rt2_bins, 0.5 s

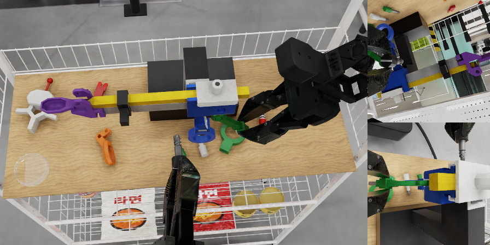R 547 -93 90, 1 64 -77, 100 -1 1, 18. L 457 25 156, 99 -15 -4, -1 -33 94, 21. Camera 239 38 774, 43 -3 -90, -8 -100 0

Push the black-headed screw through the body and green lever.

0 128 128 128 128 128 128 255 135 96 142 85 131 125 255
